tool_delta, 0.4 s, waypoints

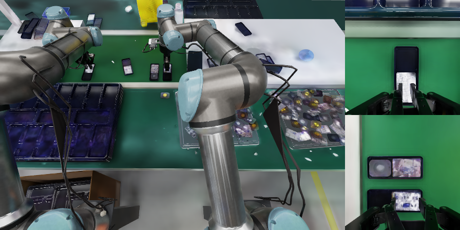R -26 720 697, 0 100 -1, 0 1 100, 51. L -484 730 697, 0 100 0, -100 0 0, 19. Camera 741, 1 89 46, 100 -1 0

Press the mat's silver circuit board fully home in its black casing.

R500499501500501500469 L500500500500500500501
